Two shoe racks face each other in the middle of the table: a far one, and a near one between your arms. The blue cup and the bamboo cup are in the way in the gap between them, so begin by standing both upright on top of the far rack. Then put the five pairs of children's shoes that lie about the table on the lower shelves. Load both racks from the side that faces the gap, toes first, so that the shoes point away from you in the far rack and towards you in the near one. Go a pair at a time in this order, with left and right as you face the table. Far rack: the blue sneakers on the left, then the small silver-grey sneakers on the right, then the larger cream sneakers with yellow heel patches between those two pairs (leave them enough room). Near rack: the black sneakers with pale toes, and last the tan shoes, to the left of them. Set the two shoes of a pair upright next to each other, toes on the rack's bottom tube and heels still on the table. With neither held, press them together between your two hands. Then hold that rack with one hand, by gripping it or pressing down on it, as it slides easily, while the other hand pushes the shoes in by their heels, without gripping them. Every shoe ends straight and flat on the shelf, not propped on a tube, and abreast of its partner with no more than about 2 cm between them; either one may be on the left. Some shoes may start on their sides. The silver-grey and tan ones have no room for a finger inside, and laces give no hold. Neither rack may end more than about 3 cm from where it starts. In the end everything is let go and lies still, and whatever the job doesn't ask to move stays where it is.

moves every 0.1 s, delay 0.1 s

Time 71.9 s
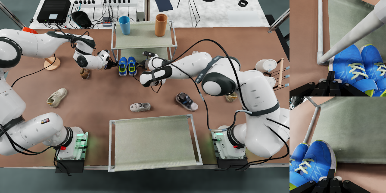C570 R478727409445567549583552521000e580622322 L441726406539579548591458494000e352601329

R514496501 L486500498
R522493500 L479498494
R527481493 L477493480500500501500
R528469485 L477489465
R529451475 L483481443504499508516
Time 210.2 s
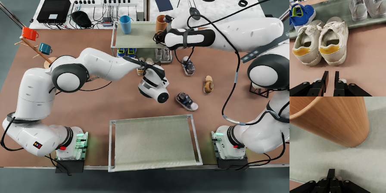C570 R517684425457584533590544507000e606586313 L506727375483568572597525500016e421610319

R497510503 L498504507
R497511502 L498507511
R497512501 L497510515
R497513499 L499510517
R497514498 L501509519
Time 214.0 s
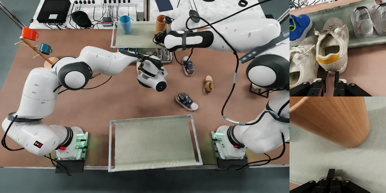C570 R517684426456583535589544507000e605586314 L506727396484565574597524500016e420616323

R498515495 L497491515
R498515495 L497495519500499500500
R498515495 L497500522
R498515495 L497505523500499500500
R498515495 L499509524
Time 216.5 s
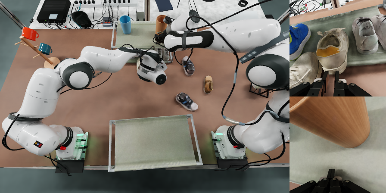C570 R517684426456583535589544507000e605586314 L505727408484564575597525500016e420621325

R499515495 L501494501
R499515495 L501494501
R499515495 L501495500
R499515495 L500496499
R499515495 L499497499
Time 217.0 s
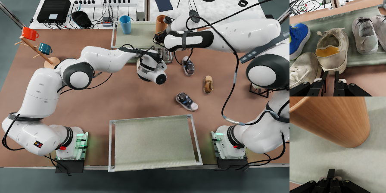C570 R517684426456583535589544508000e605586314 L506726409484564575597524500016e420622325

R499515495 L499497499
R499515495 L499497499
R499515495 L496497501501501501500
R499515495 L494497504
R499515495 L493497510501501503500
R499515495 L492498516502501504500
R499515495 L493498522502500505500
R499515495 L494499525502500505500
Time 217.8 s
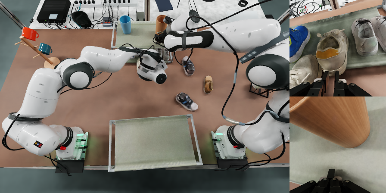C570 R517684426456583535589544508000e605586314 L505725410483563576596526499016e420622325

R499515495 L496502525502500505500
R499515495 L498505525502499505500
R499515495 L501508524502499504500
R499515495 L503509524502499503500
R499515495 L503510522502499502500
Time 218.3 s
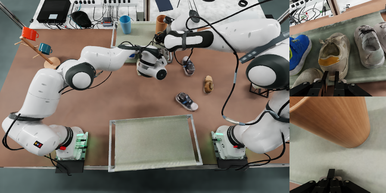C570 R517684426456583535589544508000e605586314 L505723419481561577595531498016e421625325

R499515495 L503510520
R499515495 L502509515
R499515495 L501509511
R499515495 L500510508
R499515495 L499510506
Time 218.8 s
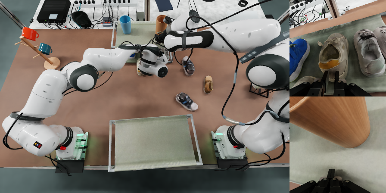C570 R517684426456583535589544508000e605586314 L506723422481560577595532499016e422628325

R499515495 L499508501
R499515495 L498505497
R499515495 L499502487
R499515495 L499497479
R499515495 L498496462
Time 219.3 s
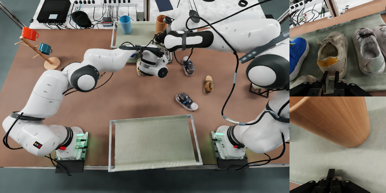C570 R517684426456583535589544508000e605586314 L507724421481560577595532498016e423628325

R499515495 L496495447
R499515495 L493493432
R499515495 L490490424
R499515495 L487489424
R499515495 L484489428e498453480
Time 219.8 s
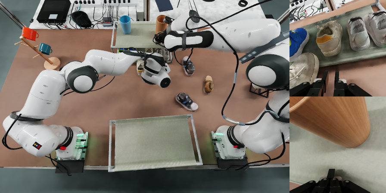C570 R517684426456583535589544508000e605586314 L510725403481561577594533498016e424623322

R499515495 L473492434500497495500e489449484
R499515495 L463495438498496490500
R499515495 L445498445496496484500
R499515495 L433502449494496479500
R499515495 L428503466493497478500
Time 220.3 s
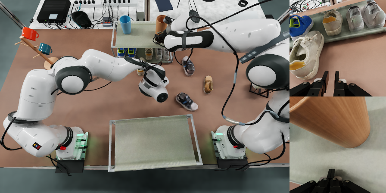C570 R517684426456583535589544508000e605586314 L506726380487563577597523498016e421610318

R499515495 L430502482493498479500
R499515495 L446500495495498485500
R499515495 L462498502497498490500
R499515495 L479496500499498494500
R499515495 L491495495500499495500
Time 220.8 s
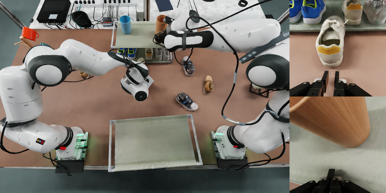C570 R517684426456583535589544508000e605586314 L488729379498570572600503499016e407598320

R499515495 L495495492500499496500
R499515495 L494495492501499497500
R499515495 L493495493501499497500
R499515495 L492495493501499497500
R499515495 L492495494
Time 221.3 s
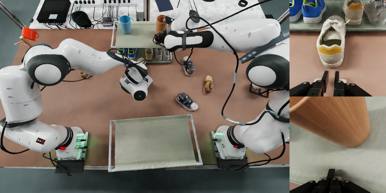C570 R517684426456583535589544508000e605586314 L489729378499570572600502499016e407597320

R499515495 L493494496
R499515495 L495494499
R499515495 L498496501
R499515495
R499515495 L501502501
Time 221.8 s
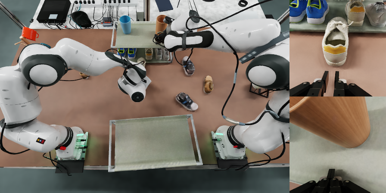C570 R517684426456583535589544508000e605586314 L487727377500569572600500500016e406595318

R499515495 L501503500
R499515495 L502503500
R499515495 L502503500
R499515495 L502503500
R499515495 L502503500
R499515495 L502503500
R499515495 L502503500
R499515495 L502505503
R499515495 L502508507
R499515495 L503511512
R499515495 L503514517
R499515495 L504512521
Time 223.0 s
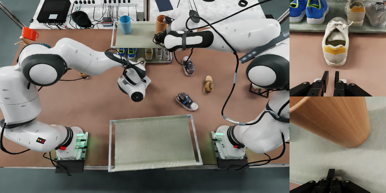C570 R517684426456583535589544508000e605586314 L486727377501569572600500499016e405595319

R499515495 L504510524
R499515495 L504506525
R499515495 L504503526
R499515495 L504501526
R499515495 L503501527500501502500
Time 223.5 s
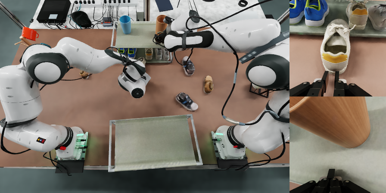C570 R517684426456583535589544508000e605586314 L487728384501569572600498501016e405598322

R499515495 L503500528
R499515495 L503501528501501502500
R499515495 L504501526
R499515495 L503502525
R499515495 L503503519
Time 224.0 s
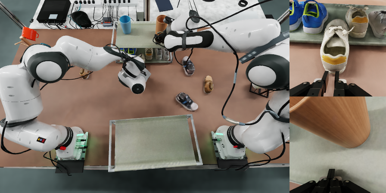C570 R517684426456583535589544508000e605586314 L487727391500568573600498501016e404599323

R499515495 L502504515
R499515495 L502505511
R499515495 L502505510
R499515495 L502505509
R499515495 L502505508
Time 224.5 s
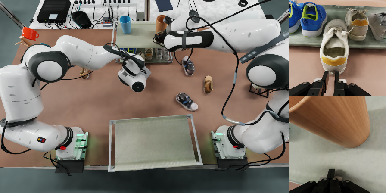C570 R517684426456583535589544508000e605586314 L487727393501568573600499500016e404600323

R499515495 L501504506
R499515495 L501503503
R499515495
R499515495 L502498498
R499515495 L502496497
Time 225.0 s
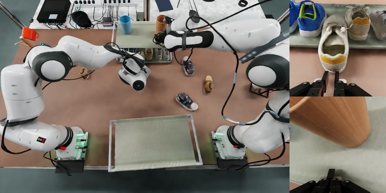C570 R517684426456583535589544508000e605586314 L487729395500569573600500500016e404602325

R499515495 L501496497
R499515495 L501496497
R499515495 L500497498
R499515495 L499497499
R499515495 L498497499
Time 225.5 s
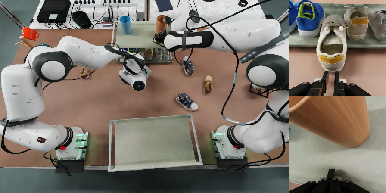C570 R517684426456583535589544508000e605586314 L488729395500569573600500499016e405602325

R499515495 L498497500
R499515495 L498497500
R499515495 L497495502
R499515495 L497493505502499500500
R499515495 L498490509
R499515495 L498489512
R499515495 L499490516
R499515495 L499493519501500501500
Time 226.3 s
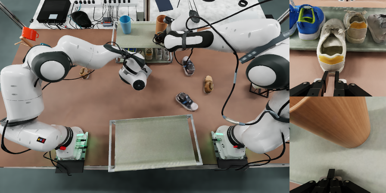C570 R517684426456583535589544508000e605586314 L489726397501567574600499500016e404601324

R499515495 L498498521
R499515495 L498503521501500501500
R499515495 L499507520
R499515495 L501510519
R499515495 L502512518
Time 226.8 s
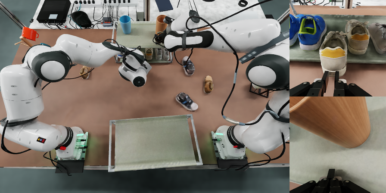C570 R517684426456583535589544508000e605586314 L487723404499565576600501501016e404601324

R499515495 L503513517500501499500
R499515495 L503514513
R499515495 L503514509
R499515495 L504513505
R499515495 L504512504
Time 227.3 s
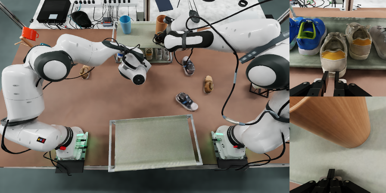C570 R517684426456583535589544508000e605586314 L487723407499564577600501500016e404603325

R499515495 L504512503
R499515495 L503511503
R499515495 L502509502
R499515495 L501505502
R499515495
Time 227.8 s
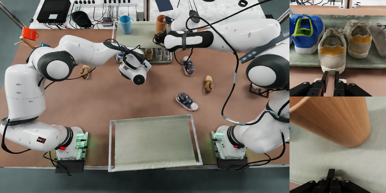C570 R517684426456583535589544508000e605586314 L488727408500565576600500500016e405605327

R499515495 L499498500
R499515495 L499497499
R499515495 L499497499
R499515495 L499497499
R499515495 L498497499
R499515495 L498497499
R499515495 L499497499
R499515495 L499497498
R499515495 L499497498
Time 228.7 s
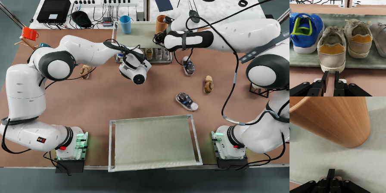C570 R517684426456583535589544508000e605586314 L488727409500565576600499500016e404606327

R499515495 L499497498
R499515495 L499498498
R499515495 L498498498
R499515495 L498498498
R499515495 L498498498
R499515495 L498499502
R499515495 L497500505
R499515495 L497501511
R499515495 L498501516
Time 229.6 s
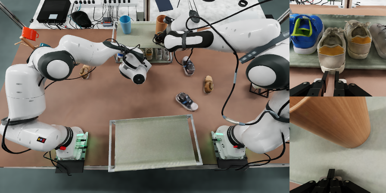C570 R517684426456583535589544508000e605586314 L488726409500565576600500500016e404606327

R499515495 L499502521501500501500
R499515495 L501502524
R499515495 L501504526
R499515495 L502506527501500499500
R499515495 L502508527
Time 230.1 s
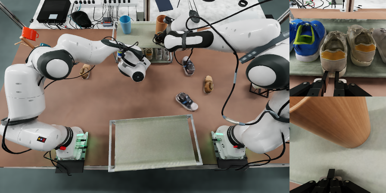C570 R517684426456583536589544508000e605586314 L486724415500564577600501500016e403606328

R499515495 L502511527501500499500
R499515495 L503513525
R499515495 L504514524
R499515495 L505514519
R499515495 L506514515
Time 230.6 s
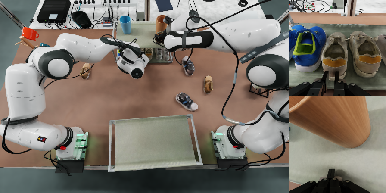C570 R517684426456582536589544508000e605586314 L484723420500563578600500500016e402607329

R499515495 L506514511
R499515495 L505515509
R499515495 L505513506
R499515495 L505511502
R499515495 L505507495
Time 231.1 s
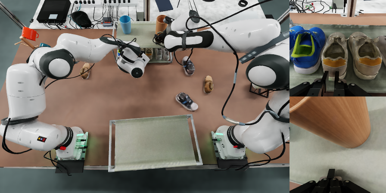C570 R517684426456582536589544508000e605586314 L485724421500563578600500500016e402608329

R499515495 L505501488
R499515495 L505499479
R499515495 L504498470
R499515495 L501497471
R499515495 L498493476502498500500
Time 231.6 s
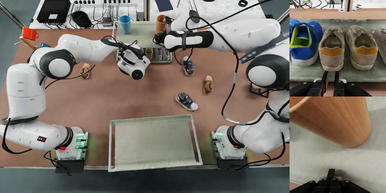C570 R517684426456582536589544508000e605586314 L486726416502565576600500498016e403608329

R499515495 L496491485503497499500
R499515495 L496490492503497499500
R499515495 L496491496503497499500
R499515495 L497492498503497499500
R499515495 L497492498503497499500
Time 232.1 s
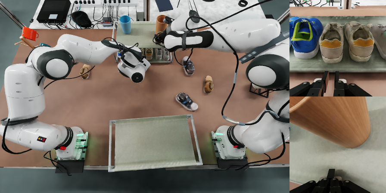C570 R517684426456582536589544508000e605586314 L487726411502565576600501497016e403606328

R499515495 L497493498503497499500
R499515495 L498493497502498499500
R499515495 L499494498
R499515495 L499496499
R499515495
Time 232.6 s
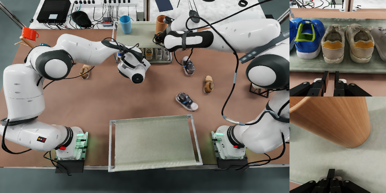C570 R517684426456582536589544508000e605586314 L486724410501563577600500499016e403604327

R499515495 L498501501
R499515495 L499503501
R499515495 L500503501
R499515495 L502502500
R499515495 L502502500
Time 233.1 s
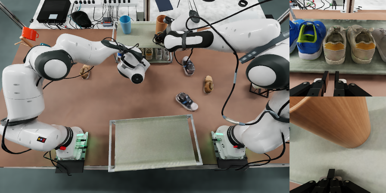C570 R517684426456582536589544508000e605586314 L485724411500563578600500500016e403603326

R499515495 L502502500
R499515495 L502502500
R499515495 L502502500
R499515495 L501502501
R499510496 L501500496
R499505497 L501498491
R499498498 L501491476
R499491498 L500484463
R499478495 L497469445498500500500
R499465491 L492456433497499500500
R501459486 L486446423493499499484
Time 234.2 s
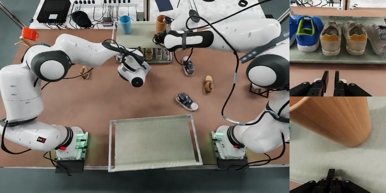C570 R516684425456583534589544508000e605585313 L488722401503565576600498498016e403599323

R503455483 L480441418490499498484
R517464471498500496540 L475442415486500496484
R531474459497501493540 L471446415483501495500
R554488451496500489540 L468453419482502496500
R572497446495500486540 L469458424482503496500
